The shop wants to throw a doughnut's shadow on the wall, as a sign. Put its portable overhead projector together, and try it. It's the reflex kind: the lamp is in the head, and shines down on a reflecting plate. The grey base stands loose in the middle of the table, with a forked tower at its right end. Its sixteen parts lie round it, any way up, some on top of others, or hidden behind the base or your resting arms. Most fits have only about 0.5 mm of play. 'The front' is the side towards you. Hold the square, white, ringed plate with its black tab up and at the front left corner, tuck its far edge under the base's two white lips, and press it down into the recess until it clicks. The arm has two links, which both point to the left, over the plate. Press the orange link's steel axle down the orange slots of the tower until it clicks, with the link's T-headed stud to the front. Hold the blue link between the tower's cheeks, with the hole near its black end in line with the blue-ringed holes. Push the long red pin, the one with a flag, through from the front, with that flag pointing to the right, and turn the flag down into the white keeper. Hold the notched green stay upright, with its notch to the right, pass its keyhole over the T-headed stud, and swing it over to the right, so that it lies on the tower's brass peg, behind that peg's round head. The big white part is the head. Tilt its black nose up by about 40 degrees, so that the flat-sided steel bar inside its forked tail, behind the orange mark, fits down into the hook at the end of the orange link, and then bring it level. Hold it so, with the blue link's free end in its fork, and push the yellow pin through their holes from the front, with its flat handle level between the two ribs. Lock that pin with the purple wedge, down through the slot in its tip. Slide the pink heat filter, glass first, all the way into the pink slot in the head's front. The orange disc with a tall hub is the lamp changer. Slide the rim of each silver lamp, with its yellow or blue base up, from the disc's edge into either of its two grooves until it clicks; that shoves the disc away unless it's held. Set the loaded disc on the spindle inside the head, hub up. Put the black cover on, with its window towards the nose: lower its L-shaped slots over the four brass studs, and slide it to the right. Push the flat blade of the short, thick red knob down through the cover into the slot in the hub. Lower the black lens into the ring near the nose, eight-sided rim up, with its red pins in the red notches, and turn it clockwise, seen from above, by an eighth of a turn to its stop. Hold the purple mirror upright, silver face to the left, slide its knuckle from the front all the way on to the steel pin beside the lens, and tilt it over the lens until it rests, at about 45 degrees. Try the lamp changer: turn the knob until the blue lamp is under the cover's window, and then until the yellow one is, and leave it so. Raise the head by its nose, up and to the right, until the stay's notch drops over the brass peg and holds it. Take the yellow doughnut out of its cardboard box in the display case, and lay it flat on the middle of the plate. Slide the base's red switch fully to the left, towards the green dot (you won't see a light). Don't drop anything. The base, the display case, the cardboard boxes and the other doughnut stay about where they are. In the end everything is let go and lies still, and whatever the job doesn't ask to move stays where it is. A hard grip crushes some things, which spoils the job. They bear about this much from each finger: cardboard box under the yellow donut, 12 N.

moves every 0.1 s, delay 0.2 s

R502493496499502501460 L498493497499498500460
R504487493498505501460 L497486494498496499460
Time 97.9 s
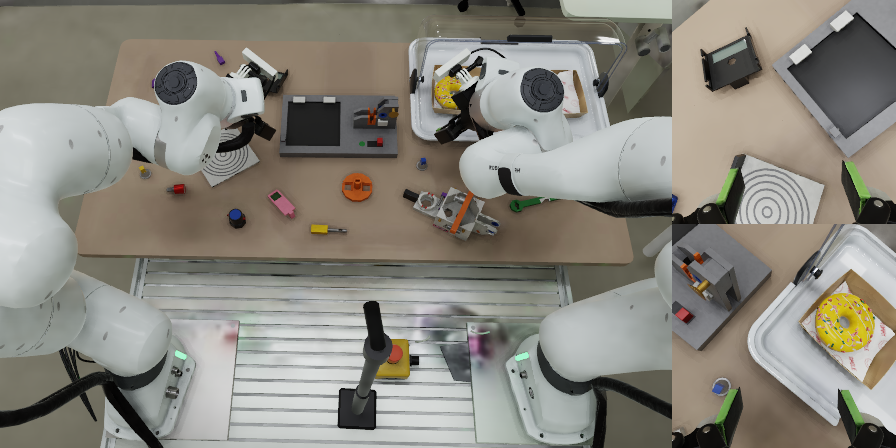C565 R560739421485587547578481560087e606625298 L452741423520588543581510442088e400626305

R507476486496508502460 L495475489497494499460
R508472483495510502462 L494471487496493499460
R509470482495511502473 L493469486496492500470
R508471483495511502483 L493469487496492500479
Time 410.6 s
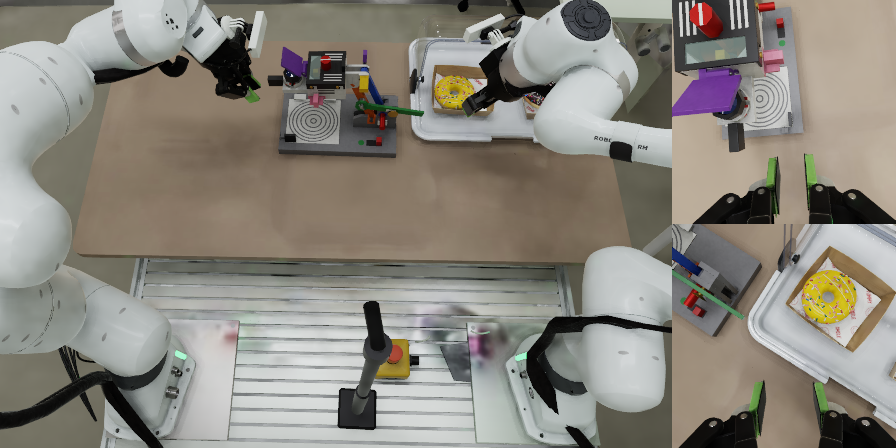C565 R568724419483594530582497557047e658643311 L456715420543590498492501400026e398626309

R500503504504492496500 L498501496
R501503506505488493500 L499501495
R500503505504491495500 L499500495
R499502506503491495500 L499499495501501500500
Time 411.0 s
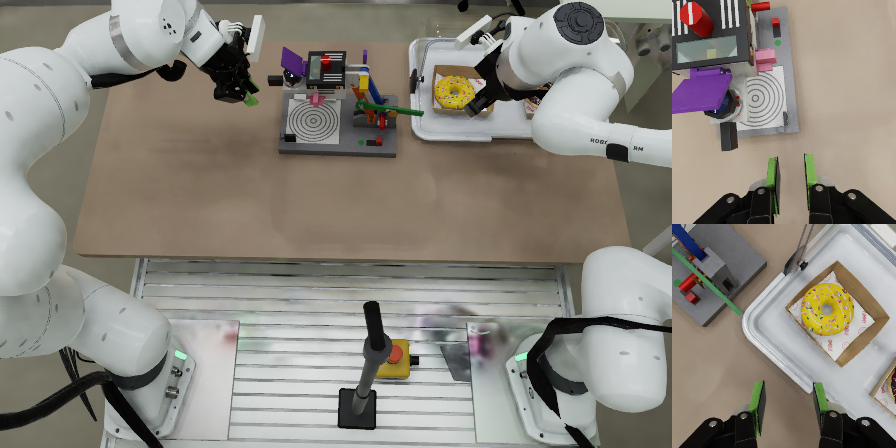C565 R569725421485593533573487568047e657643313 L455715418543590498492501400026e397626307

R501502507505487493500 L498500496
R500503505503491494500 L499501496
R499501502501497498500
hold
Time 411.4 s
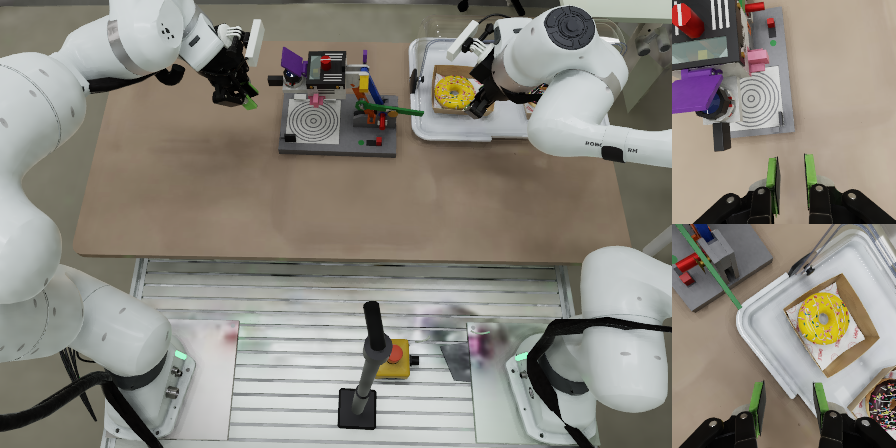C565 R569726423489593536560478577047e656642314 L455715416543590498491502400026e396626305

hold
hold
hold
R500502502502493496500 L499500498
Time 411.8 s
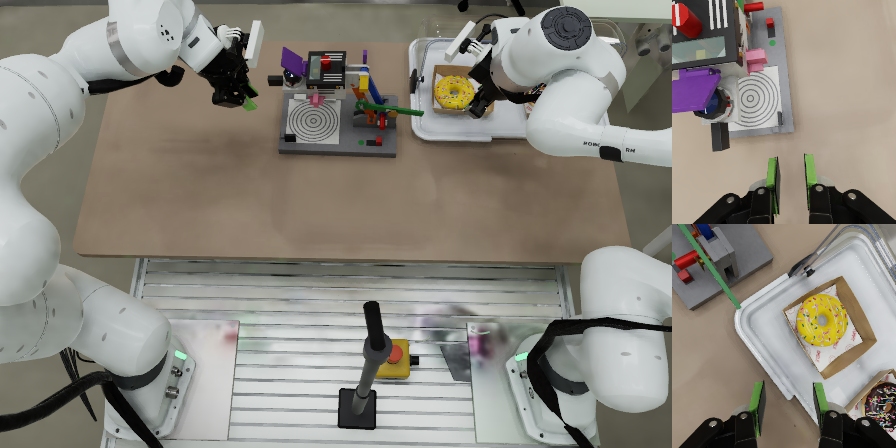C565 R569726424489593536558476578047e655642315 L455715416543590498491502400026e396626305

R501503505504487492500 L498500496
R501504508505485490500 L498500494
R501504509505485490500 L498500494500501501500
R501503510505485490500 L499500494
R501503509505485490500 L499500495
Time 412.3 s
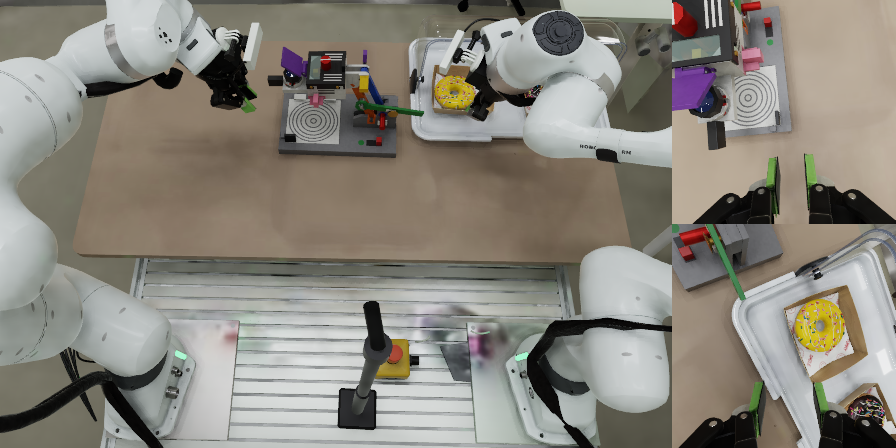C565 R569727426493592539540467586047e654641316 L454715415543590498490502400026e396626303

R500503509505485490500 L499500494
R500504509505485490500 L499500495
R500504509504485490500 L499500495
R501503509504485489500 L499500496
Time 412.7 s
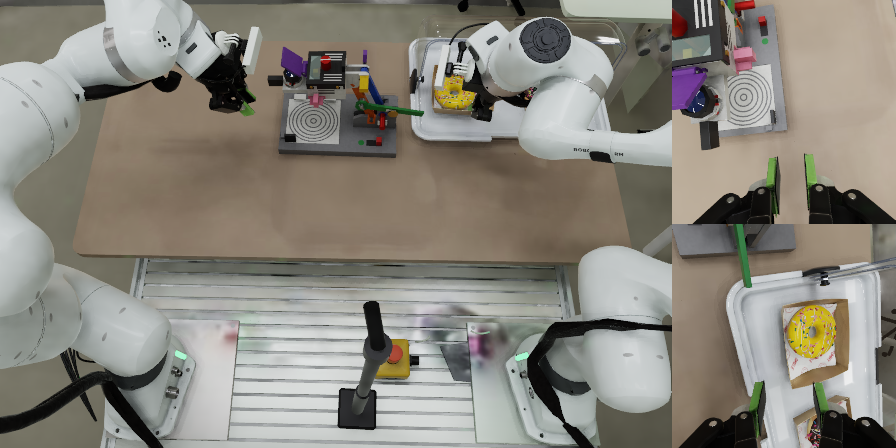C565 R570728429497590543513457589047e652640318 L454715413542591498490502401026e395626302

R501502509504485489500 L499500496
R501503509504485489500 L499500496
R500504509503485489500 L499500497
R501504509503486489500 L499500497
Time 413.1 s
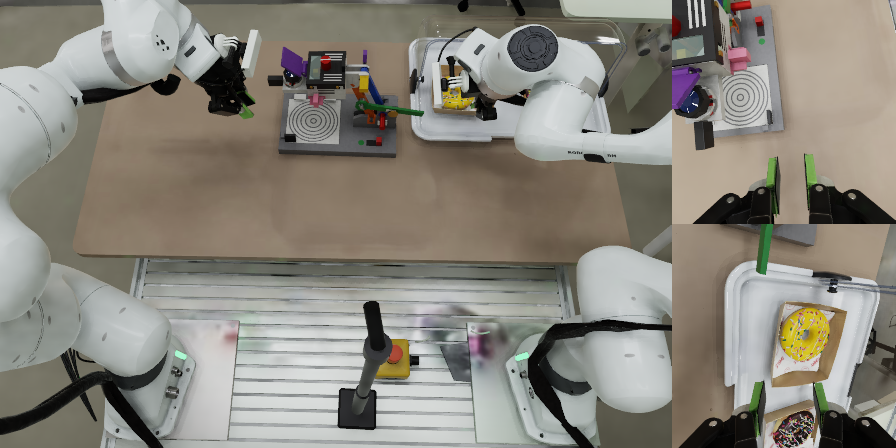C565 R570730432502588547486453587047e649639320 L454715411542591498490502401026e394626300

R500503509503486488500 L500500497
R500503509503486488500 L500500497
R500503509503486488500 L500500497
R500503508503486488500 L499500498501500500500
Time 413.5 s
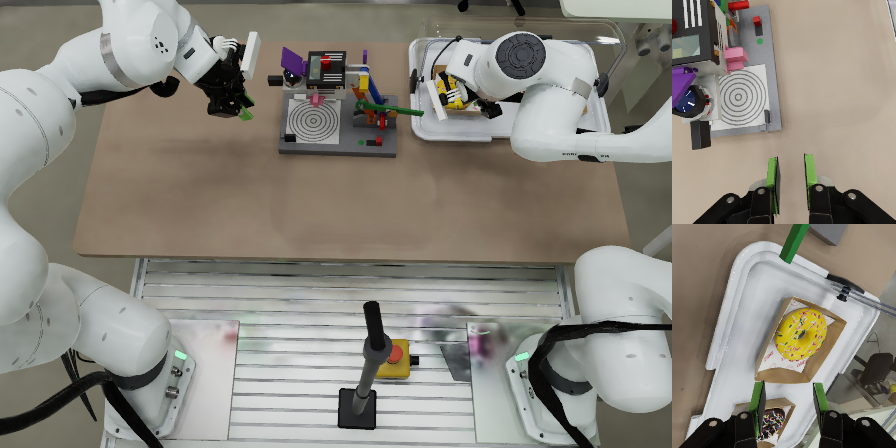C565 R571731435506586551459455580047e646637322 L453716410542591498490502401026e394626299

R501504508502486488500 L499500498
R501504508502486488500 L499500498
R501504509502486487500 L500500498
R500504508502486487500
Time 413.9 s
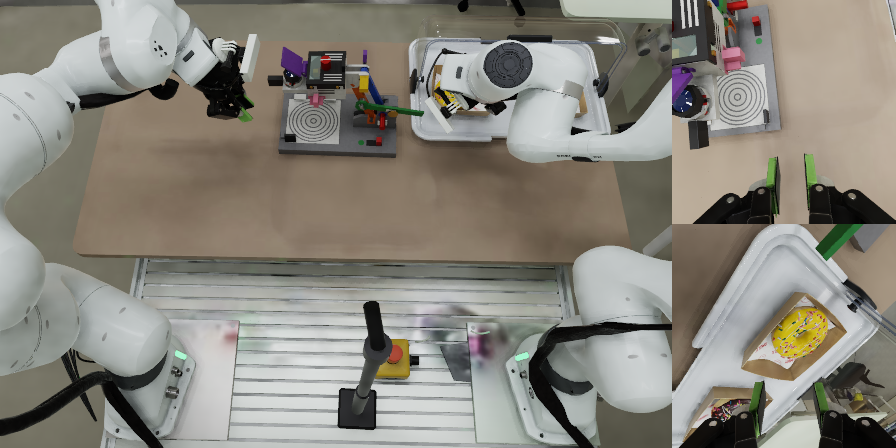C565 R571733438510583555436463568047e641636323 L453716410542591498490503401026e393626298

R500504508501487487500 L500500498
R500503509501487487500
R501504509501487487500
R500504508501486487500
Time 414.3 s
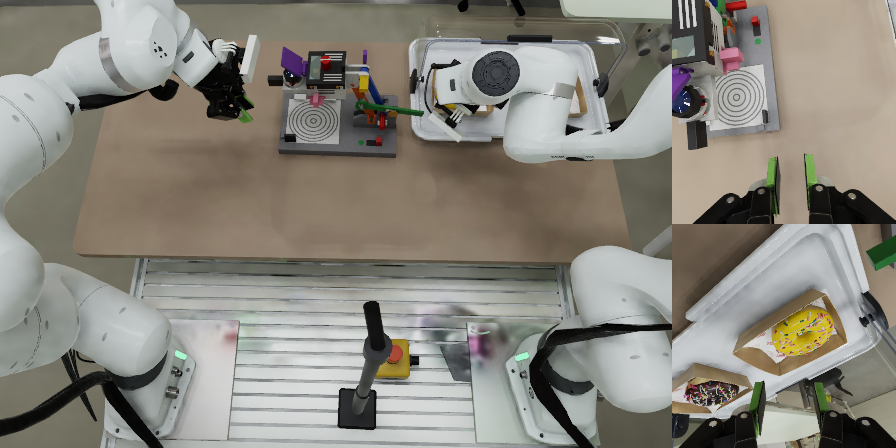C565 R572735441515580558418477552047e636634325 L453716409542591498489503401026e393626298

R501505508501486487500
R501506508501487487500
R501508508501493492500
R500509507500498497500
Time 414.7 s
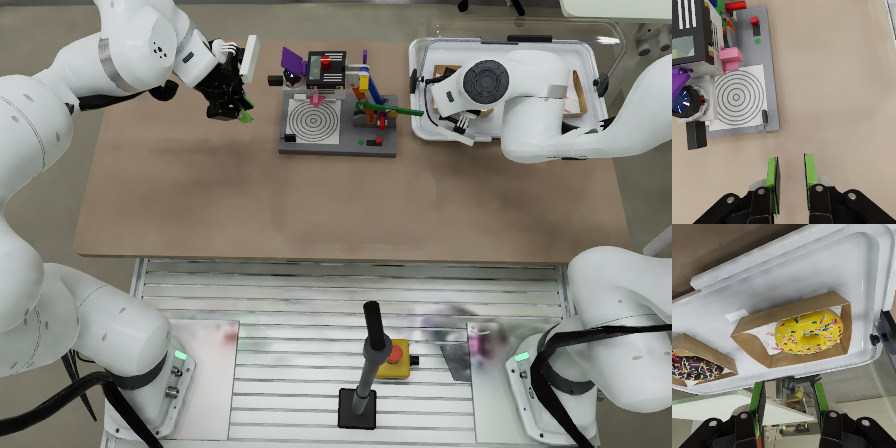C565 R572736443518576562406495534047e631633326 L453716409542591498489503401026e393626298

R500507507
R501507506
R501506505
R500506505501499500500
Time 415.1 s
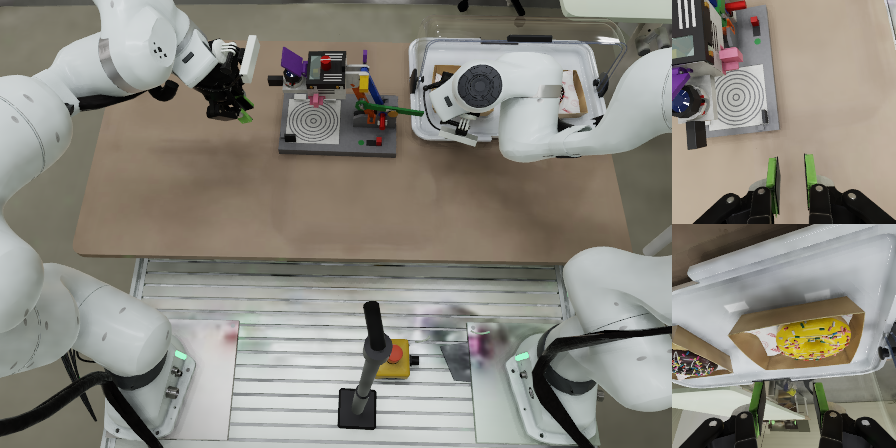C565 R573740446520576562405500530047e626632328 L453716409542591498490503401026e393626298

R500505505
R500505504
R500502502
hold
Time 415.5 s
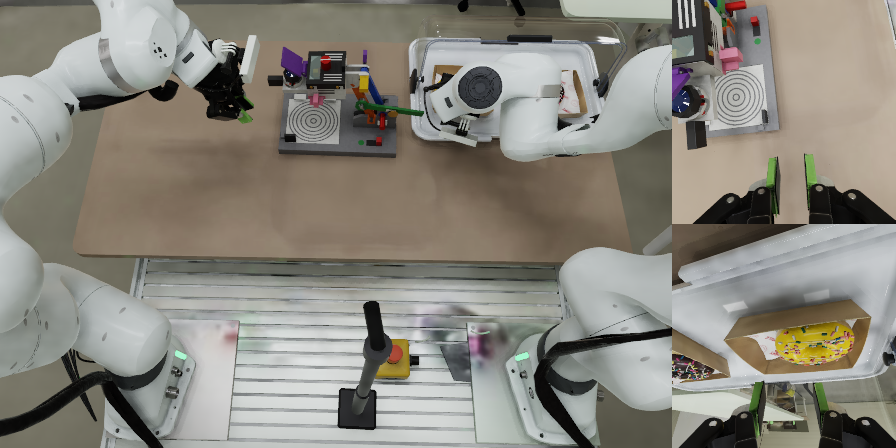C565 R573743448520576562405500530047e624632330 L453716409542591498490503401026e393626298

hold
hold
R501506504
R502513508
R502518511
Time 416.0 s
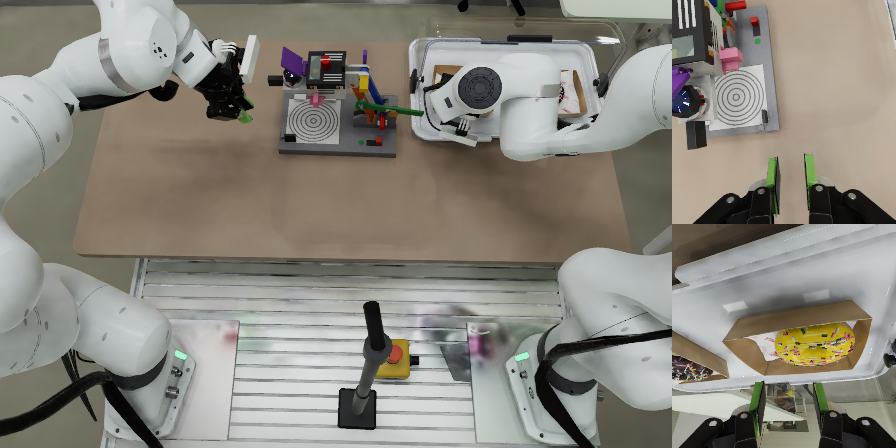C565 R573743448519575563405500530047e624633331 L453716409542591498490503401026e393626298

R500518511
R502517509
R501514507
R501511506
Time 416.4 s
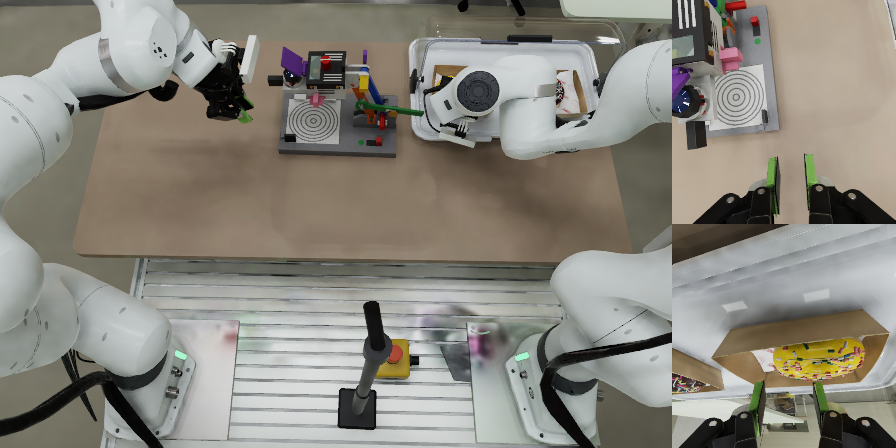C565 R575750452519575563404500530047e626636338 L453716409542591498490503401026e393626298

R499506504
R500506503
R500506503
R500508503
